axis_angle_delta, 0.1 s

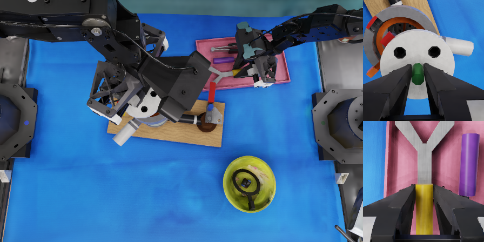R 155 -171 20, -10 48 -87, 98 18 -1, 16. L 7 67 249, -9 -8 -99, -88 48 4, 11. Camera -129 7 668, 21 -3 -98, 1 -100 3

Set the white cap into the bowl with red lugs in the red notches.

right position: 0.0 0.0 0.0; gripper: 0.0
left position: 0.8 -0.4 -1.6; rotation: -0.84 -0.01 0.55 1.9; gripper: 0.0
